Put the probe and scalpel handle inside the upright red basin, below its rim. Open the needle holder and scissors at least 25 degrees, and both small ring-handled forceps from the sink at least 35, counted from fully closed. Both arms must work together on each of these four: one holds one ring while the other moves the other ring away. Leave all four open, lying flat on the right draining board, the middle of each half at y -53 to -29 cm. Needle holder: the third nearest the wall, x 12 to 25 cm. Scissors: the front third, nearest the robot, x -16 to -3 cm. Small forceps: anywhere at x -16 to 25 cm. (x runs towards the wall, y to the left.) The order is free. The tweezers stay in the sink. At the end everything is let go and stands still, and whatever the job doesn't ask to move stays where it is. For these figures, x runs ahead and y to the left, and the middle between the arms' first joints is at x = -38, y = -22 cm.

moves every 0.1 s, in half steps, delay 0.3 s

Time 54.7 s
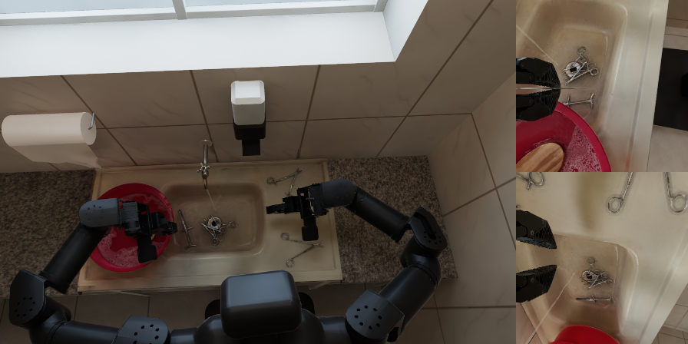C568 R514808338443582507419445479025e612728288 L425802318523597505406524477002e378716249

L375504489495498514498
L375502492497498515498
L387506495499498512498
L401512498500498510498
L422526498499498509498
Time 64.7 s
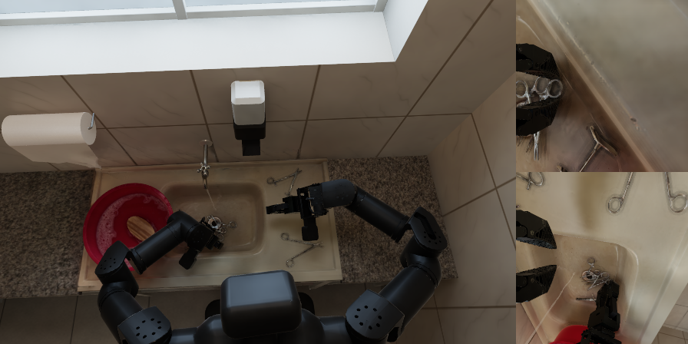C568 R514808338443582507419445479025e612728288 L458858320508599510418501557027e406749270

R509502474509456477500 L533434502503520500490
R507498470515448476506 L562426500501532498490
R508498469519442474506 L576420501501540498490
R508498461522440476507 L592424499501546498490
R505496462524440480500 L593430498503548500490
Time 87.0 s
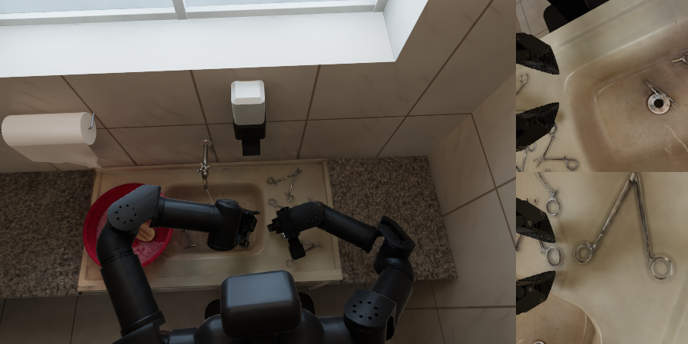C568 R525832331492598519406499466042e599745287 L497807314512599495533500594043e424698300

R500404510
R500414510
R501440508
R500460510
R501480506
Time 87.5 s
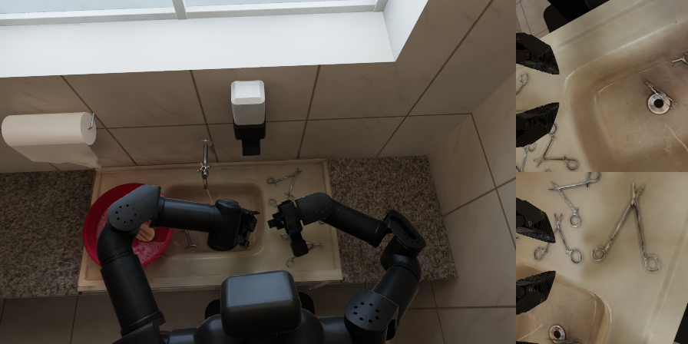C568 R525814330492598519406499466042e603739289 L497807314512599495533500594043e424698300

R501490506
R502496504
R500496503
R500496503
R500496503
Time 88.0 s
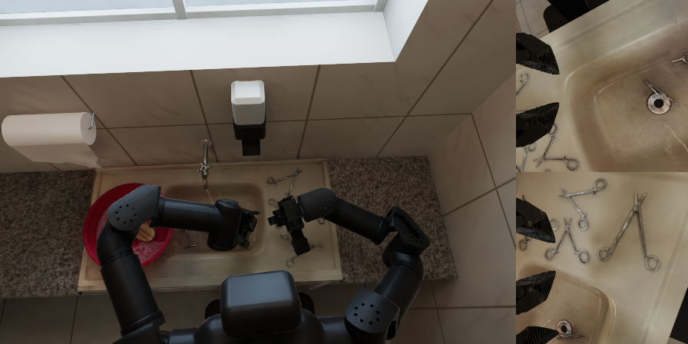C568 R525806331492598520406499466042e604736290 L497807314512599495533500594043e424698300

R500498503
hold
hold
hold
hold
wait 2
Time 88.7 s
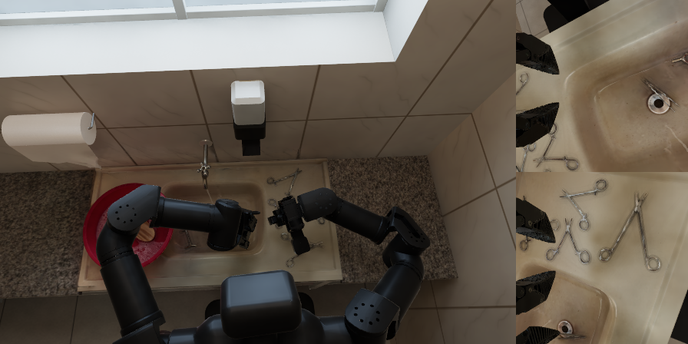C568 R525805331492598520406499466042e604736290 L497807314512599495533500594043e424698300

hold
hold
hold
hold
hold
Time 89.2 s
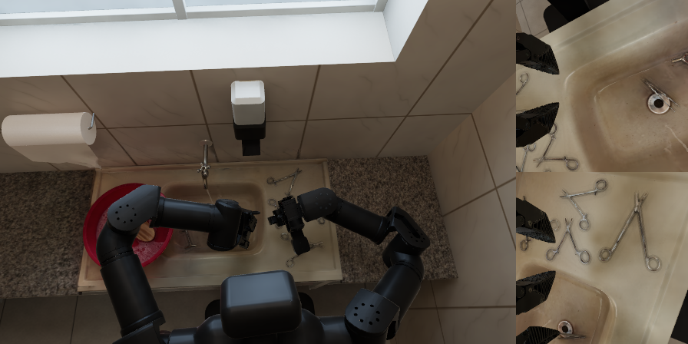C568 R525805331492598520406499466042e604736290 L497807314512599495533500594043e424698300

hold
hold
hold
hold
hold
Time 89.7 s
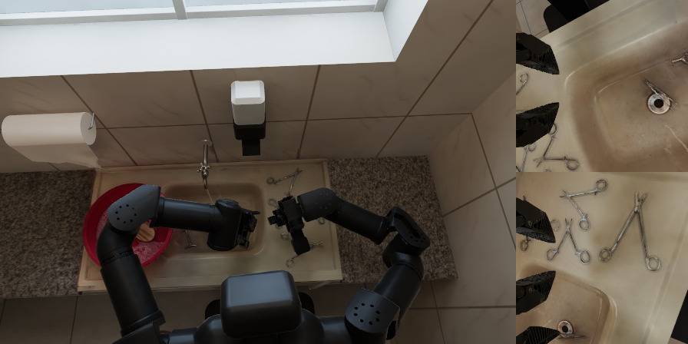C568 R525805331492598520406499466042e604736290 L497807314512599495533500594043e424698300

done
